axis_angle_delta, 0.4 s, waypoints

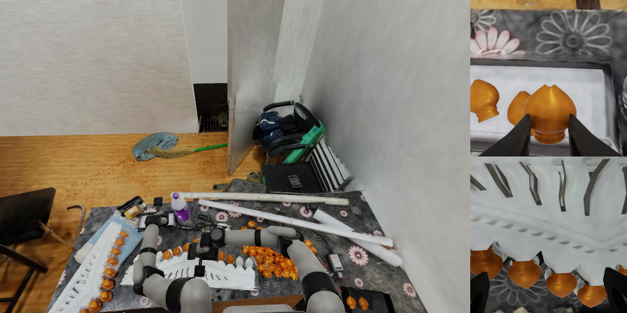R 324 192 121, 0 0 -100, 7 100 0, 89. L 562 449 80, 55 14 -82, 11 -99 -10, 29. Camera -60 74 1213, 69 -3 -73, -4 -100 1

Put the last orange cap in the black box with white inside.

right position: 0.0 0.0 0.0; rotation: 0.55 -0.47 -0.69 0.1; gripper: 9.0
left position: 0.1 -0.1 -1.6; rotation: 0.10 0.79 -0.61 0.2; gripper: 2.1
